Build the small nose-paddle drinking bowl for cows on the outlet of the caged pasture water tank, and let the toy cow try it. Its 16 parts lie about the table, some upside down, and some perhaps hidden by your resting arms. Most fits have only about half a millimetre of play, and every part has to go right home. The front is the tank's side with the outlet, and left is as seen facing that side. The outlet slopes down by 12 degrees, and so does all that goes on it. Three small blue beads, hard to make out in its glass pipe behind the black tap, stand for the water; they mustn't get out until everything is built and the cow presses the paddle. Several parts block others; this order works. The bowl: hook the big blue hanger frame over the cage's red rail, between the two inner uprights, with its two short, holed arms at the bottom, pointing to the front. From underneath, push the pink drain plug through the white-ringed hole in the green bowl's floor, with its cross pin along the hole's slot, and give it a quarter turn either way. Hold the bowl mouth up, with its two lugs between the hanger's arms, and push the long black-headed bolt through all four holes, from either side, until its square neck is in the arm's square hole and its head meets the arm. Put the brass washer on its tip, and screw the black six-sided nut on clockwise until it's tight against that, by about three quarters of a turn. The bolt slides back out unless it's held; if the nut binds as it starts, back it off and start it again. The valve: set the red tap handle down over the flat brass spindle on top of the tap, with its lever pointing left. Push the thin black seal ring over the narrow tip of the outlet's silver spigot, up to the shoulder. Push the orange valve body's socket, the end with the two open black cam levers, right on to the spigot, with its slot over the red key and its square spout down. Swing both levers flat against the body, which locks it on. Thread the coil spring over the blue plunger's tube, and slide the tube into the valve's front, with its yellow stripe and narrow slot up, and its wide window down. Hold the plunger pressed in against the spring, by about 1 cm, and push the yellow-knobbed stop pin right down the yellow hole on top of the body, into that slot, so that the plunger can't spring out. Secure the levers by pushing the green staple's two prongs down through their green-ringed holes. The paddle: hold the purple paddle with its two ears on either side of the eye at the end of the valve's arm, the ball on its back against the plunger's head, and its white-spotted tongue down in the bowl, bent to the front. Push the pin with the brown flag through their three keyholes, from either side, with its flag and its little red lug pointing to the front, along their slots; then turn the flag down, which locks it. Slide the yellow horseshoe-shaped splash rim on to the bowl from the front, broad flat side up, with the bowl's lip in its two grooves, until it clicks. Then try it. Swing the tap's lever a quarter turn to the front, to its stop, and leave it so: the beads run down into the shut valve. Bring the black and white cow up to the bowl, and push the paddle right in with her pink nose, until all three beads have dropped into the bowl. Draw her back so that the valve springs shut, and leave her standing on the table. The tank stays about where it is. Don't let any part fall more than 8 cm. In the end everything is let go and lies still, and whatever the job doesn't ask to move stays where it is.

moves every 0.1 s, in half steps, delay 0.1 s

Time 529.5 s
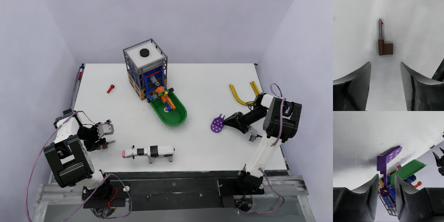C559 R585738376434574488454448428025 L428735347547587515530500405050

R499502504
hold
hold
hold
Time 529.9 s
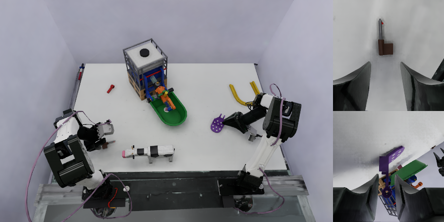C559 R585738376434575489454449427025 L428735347547587515530500405050

hold
R500500500500498500474
R500500500500498500474
R500498500500498500485
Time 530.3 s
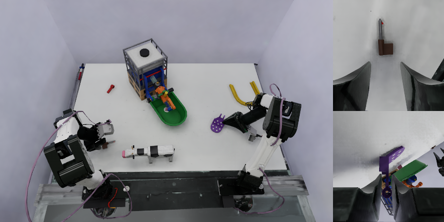C559 R585739376434574489454449427004 L428735347547587515530500405050

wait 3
R502488500
R502476500
R502454498
R501434496
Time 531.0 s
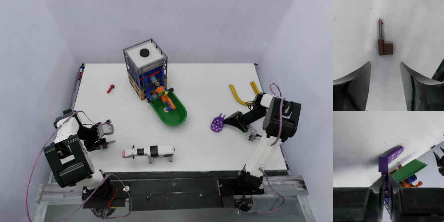C559 R585737377434574488455448428004 L428735347547587515530500405050

R501440496
R501448496
R501462496
R501472496
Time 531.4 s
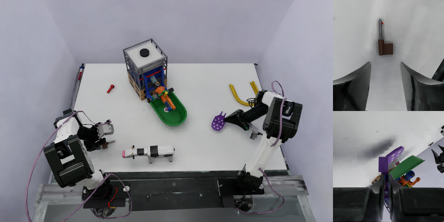C559 R585733376433573487455446429004 L428735347547587515530500405050

R502474498505500497496
R502474500505500497496
R502476500505500497496
R502486500
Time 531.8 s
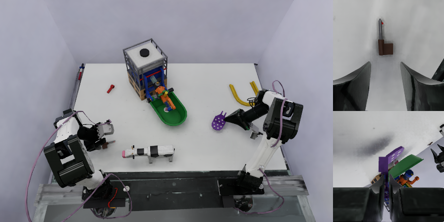C559 R585730376434574488455448428004 L428735347547587515530500405050

R502496500
hold
R502504502
R502504502
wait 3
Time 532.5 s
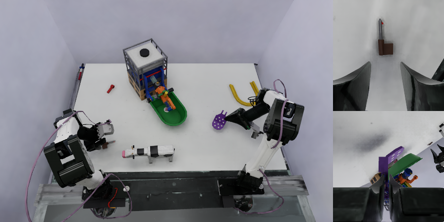C559 R585729376434575489454449427004 L428735347547587515530500405050

hold
L507516503
L511526504
L513534505500498498500
L516536500
L516536500
L516532500
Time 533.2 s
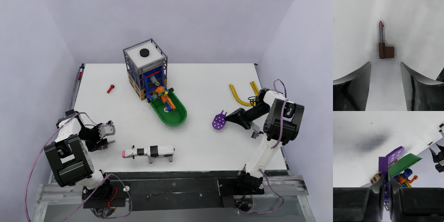C559 R585729376434575489454449427004 L429738348546587515531501405050

L516526500
L514524499
L516526498
L518528496
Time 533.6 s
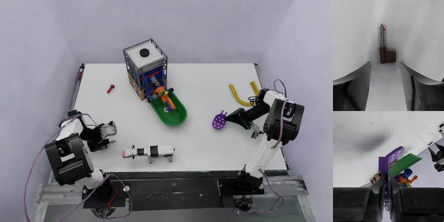C559 R585729376434575489454449427004 L430740349546588516531501405050

L518526496
L513520495
L511516495
L511514493
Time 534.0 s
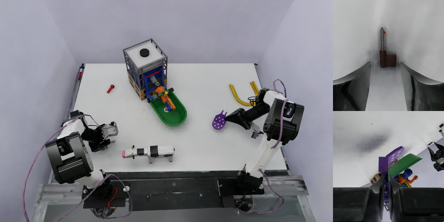C559 R585730376434574488455449427004 L430742349546588516531502405050

L512514491
L512514489497500495500
L510510492
L505506495
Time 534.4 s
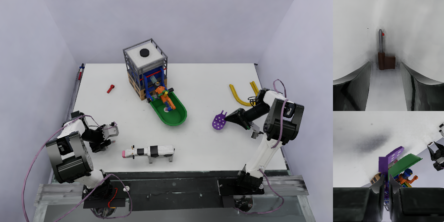C559 R585730376434574488455448427004 L432744348547587515531500405050

hold
hold
L500500500500500500460
L500500500498500500460
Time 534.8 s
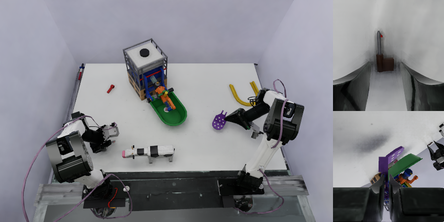C559 R585730376434574488455448427004 L432744348548587515531500405038

L500500498498500500462
L500500498498500500471
L500500498500500500471
L500500500500500500471
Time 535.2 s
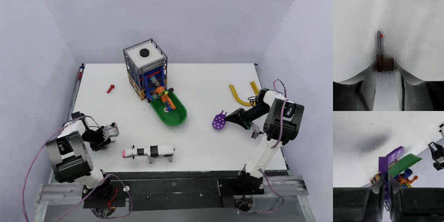C559 R585730376434575488455449427004 L432744348548587515531500405030

L500488500
L500478500
L500454500
L498430502
L497434505
L498452502
L503476493
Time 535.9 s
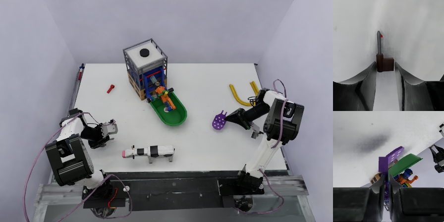C559 R585730376434575488455449427004 L431737349547587516531501405030

L503486495
L500486500
L498486502
L498486502
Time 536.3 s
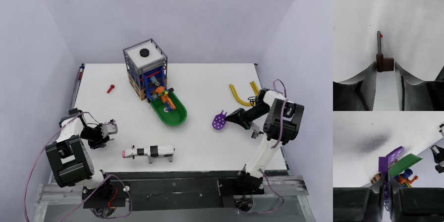C559 R585730376434575488455449427004 L432737348548587514531498405030

L497488505
L499490504
L498496502
hold
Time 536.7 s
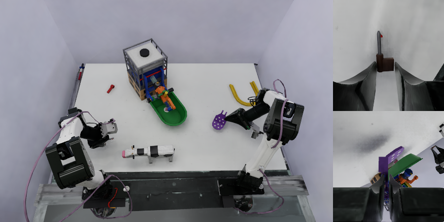C559 R585730376434575488455449427004 L432735348547587516531500405030

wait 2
R469482501507486503496
R441464501511472506496
R416448500518460508496
R405436497519456512496
R408434490520458514496
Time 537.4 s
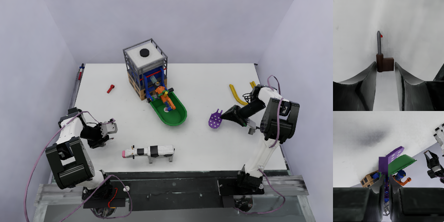C559 R576726378437576484468455416004 L432735348547587516531500405030

R414434490520460516496
R418436490522460516496
R418438492524460515496
R422444491526460515496
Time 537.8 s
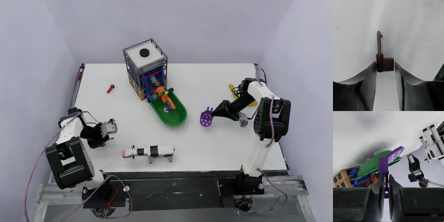C559 R563719378438575479489465407004 L432735348547587516531500405030

R424448490525460513496
R426454492525462513496
R429456493527462510496
R429464495527462510496
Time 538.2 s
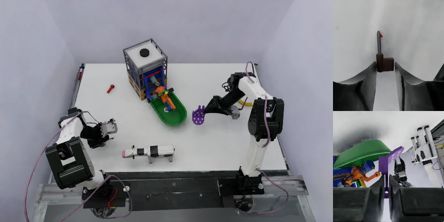C559 R552712378440577478510480403004 L432735348547587516531500405030

R432468497527462510496
R434474498528462508496
R436476500530462508496
R435478504534464505496
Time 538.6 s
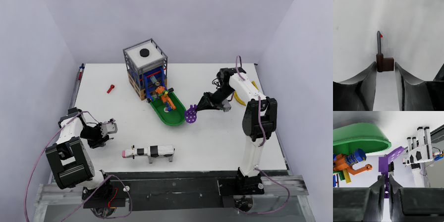C559 R541708379442578478529495405004 L432735348547587516531500405030

R436482508535466502496
R457490508527476500496
R460500515528482496496
R467506520527486494496
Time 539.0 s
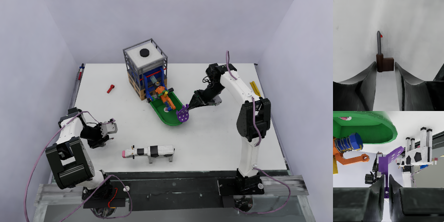C559 R532705378444581480543507410004 L432735348547587516531500405030

R466506524529488493496
R470504523525490494496
R474510520520492498496
R484514520516496498496
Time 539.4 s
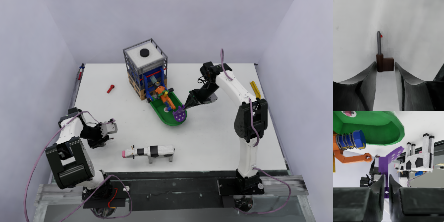C559 R528706380448584484548514414004 L432735348547587516531500405030

R488520521512498499496
R488520519510498498496
R487524513508498498496
R486524511508498498496
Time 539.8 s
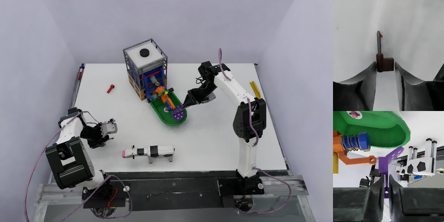C559 R527708381448585486549516414004 L432735348547587516531500405030

R488518511508498500496
R492514508
R495514505
R497514503
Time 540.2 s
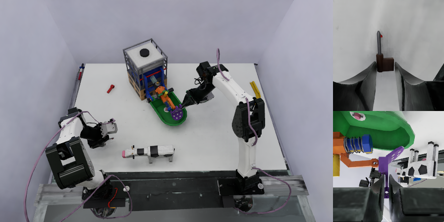C559 R526709383448585489550519415004 L432735348547587516531500405030

R496514501
R496514501
R496512501
R498506502
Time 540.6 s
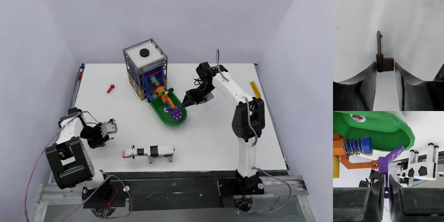C559 R526710383448585489550519416004 L432735348547587516531500405030

hold
hold
hold
hold
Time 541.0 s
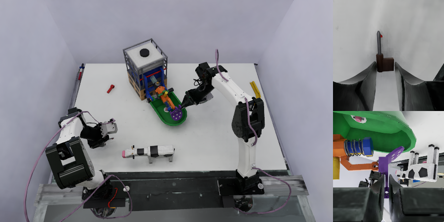C559 R526710383448585489550520416004 L432735348547587516531500405030

L528492508497502503490
L555482518493506506490
L577474526492508508490
L555474525494502510490
L548472524496494511490
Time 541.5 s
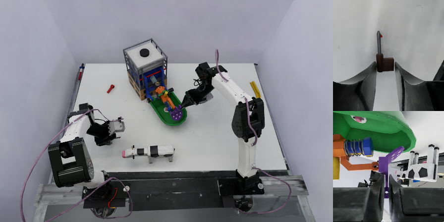C559 R526710383448585489550520416004 L443732351548587508522497403030

L551474526496492511490
L563468533499494513490
L550472532503494512490
L548474532505488511490
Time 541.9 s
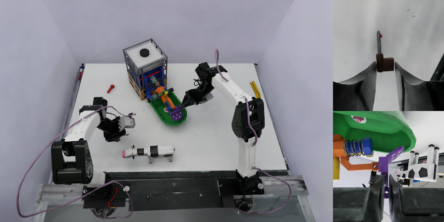C559 R526710383448585489550520416004 L453729354546589506521496402030

L552476531505486513490
L566470541507486513490
L554472539508488510490
L550472542512482508490
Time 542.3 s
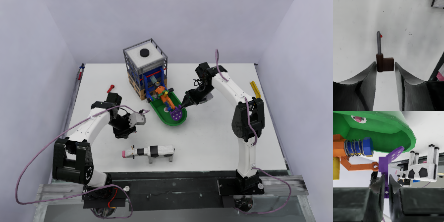C559 R526710383448585489550520416004 L464725356542591506521496402030

L552472542514480507490
L568466546516478509490
L559470544516482507490
L557468547517478504490
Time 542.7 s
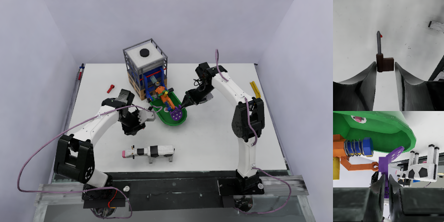C559 R526710383448585489550520416004 L474722359539591510525500403030

L558466549519474502490
L571460554522472499490
L562464548522476497490
L562464550521472495490
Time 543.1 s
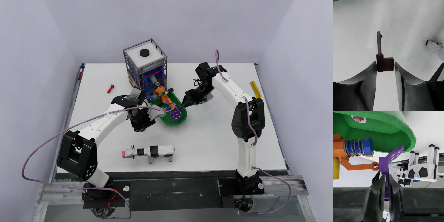C559 R526710383448585489550520416004 L484719362538591516532504405030

L558464551521470495490
L567460553523470493490
L564462549525472492490
L543468544521476493490
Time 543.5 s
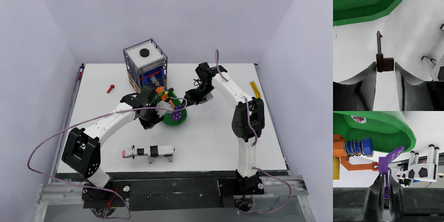C559 R526710383448585489550520416004 L492717365537590524541507409030

L535470546519480494490
L531472546518484496490
L535474546518488496490
L533474540518490496490
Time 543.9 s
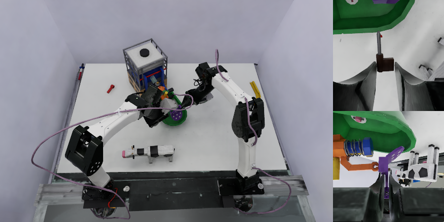C559 R526710383448585489550520416004 L496715368536589528546509412030

L529476537516490497490
L527474537515490495490
L527474537515492495490
L526476535515492495490
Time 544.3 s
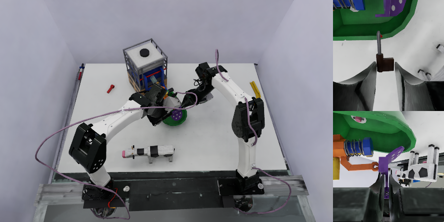C559 R526710383448585489550520416004 L499715369536589529548509413030

L523476532516492497490
L519476531516494497490
L515476530516494497490
L510478528516494497490
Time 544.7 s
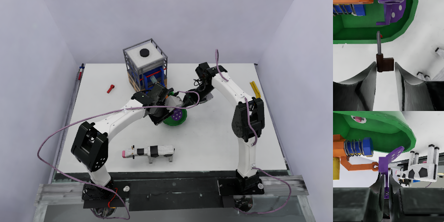C559 R526710383448585489550520416004 L500715370536589529549509413030

L510478526516494497490
L510478526516494497490
L510480525514496497490
L508482519511498495490
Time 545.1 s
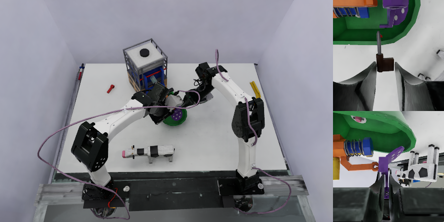C559 R526710383448585489550520416004 L501714372536587533550512414030

L505488511507498496490
L503494503
hold
L499498496
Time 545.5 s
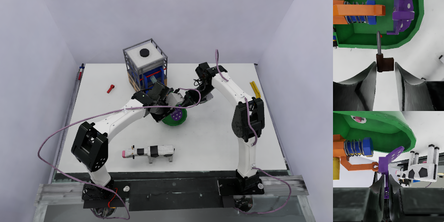C559 R526710383448585489550520416004 L502712374536586536551514415030

L499500494
L497500497
L497500495
L497500495
L497500497
L497500497
L497500497
L497502497
L497502497
L498504498
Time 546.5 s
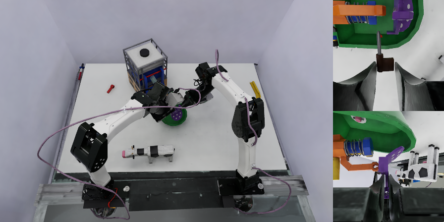C559 R526710383448585489550520416004 L502712373537585537551515415030

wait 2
R498512502
R497526505
R497538505
R494540510
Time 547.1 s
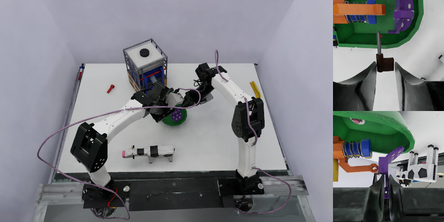C559 R526713382449585488550518415004 L502712373537585537551514415030

R492534512
R493518514
R492514512
R494512510
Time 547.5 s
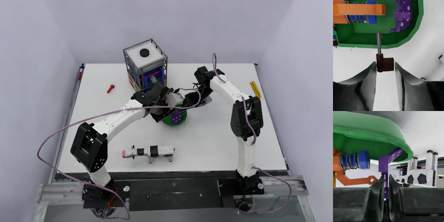C559 R526717383449585488550518415004 L502712373537585537551514415030

R494518510
R493520508
R494522510
R493514508
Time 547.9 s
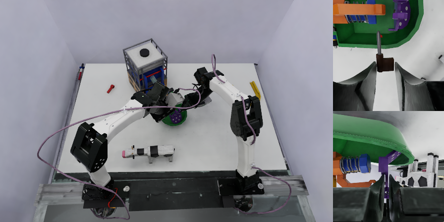C559 R526720384449585488550518415004 L502712373537585537551514415030

R493508508
R493502506
R495502505
R495502503
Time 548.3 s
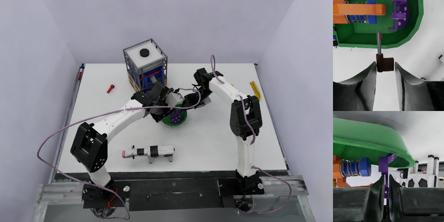C559 R525721384449585488550518415004 L502712373537585537551514415030

R495502503
R497502503
hold
hold
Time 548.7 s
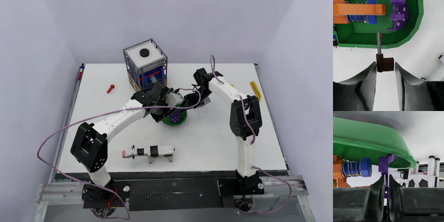C559 R525721384449585489550519416004 L502712373537585537551514415030

hold
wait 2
R497500503
R493502508500498498496
R492502510
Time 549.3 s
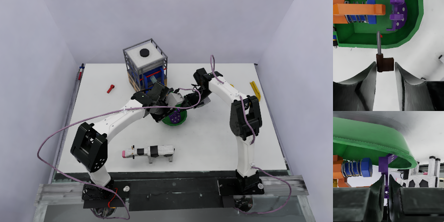C559 R525722384449585489550519416004 L502712373537585537551514415030

R492498512
R493490514
R495484513
R495484513
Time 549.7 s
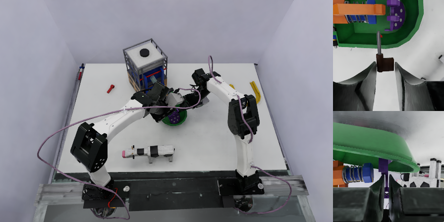C559 R524723386449585488551519416004 L502712373537586537551514415030

R496488509
R497488507
R499488504
R499486504
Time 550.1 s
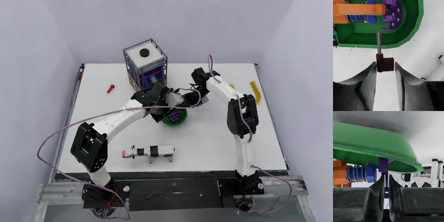C559 R523723387449585488551519416004 L502712373537586537551514415030

R498486502
R499486504
R498490502
R500494500
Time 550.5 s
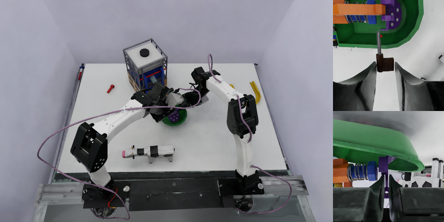C559 R523722387449585489551520416004 L502712373537586537551514415030

hold
hold
hold
hold
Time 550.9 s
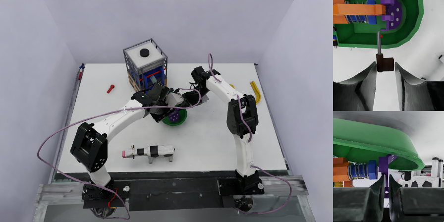C559 R523722387449585489551519416004 L502712373537586537551514415030

hold
R504498499
R509496494
R510494490
R513492487
R510492488
R504488491
R501484496
R500484498
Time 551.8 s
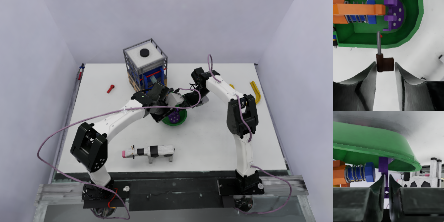C559 R523723386450586487551517416004 L502712373537586537551514415030

R500484502
R499484504
R499484504
R497484507
R497486505
R499488504
R500492502
